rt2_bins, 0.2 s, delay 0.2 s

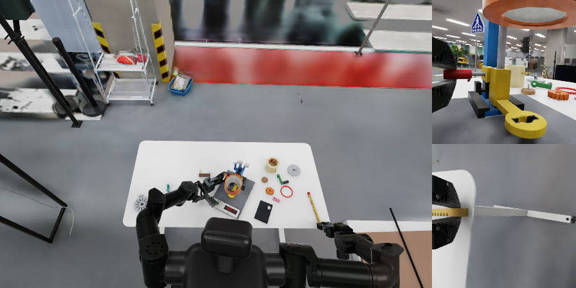R 299 -576 15, 49 6 -87, -14 99 -1, 12. L 570 -47 68, 57 -81 -12, -13 5 -99, 15. Camera -109 45 1399, 56 -1 -83, 2 -100 2

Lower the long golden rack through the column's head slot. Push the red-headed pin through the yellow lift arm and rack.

0 128 128 128 128 128 128 255 130 132 128 128 128 128 255
